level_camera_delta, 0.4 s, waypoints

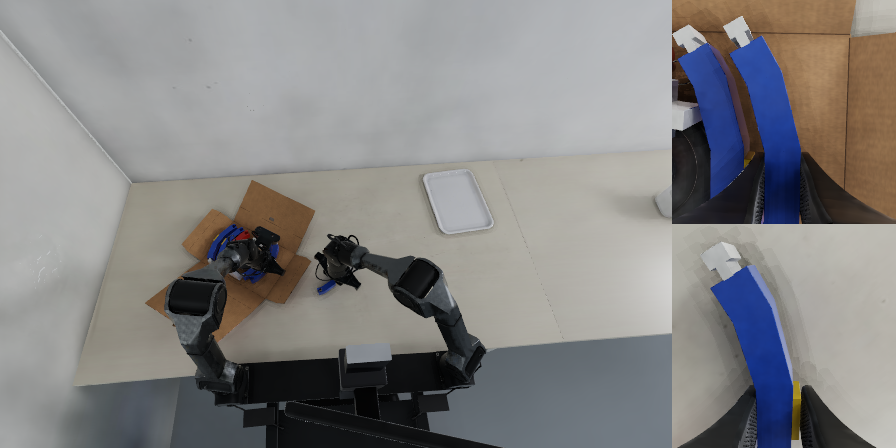R 3 1042 381, -1 100 0, 78 1 -62, 24. L -218 1029 426, 13 96 23, 87 0 -49, 18. Camera 1070, 0 87 49, 100 0 0

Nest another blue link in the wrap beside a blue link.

R500501497500500500522 L498509497498499500482
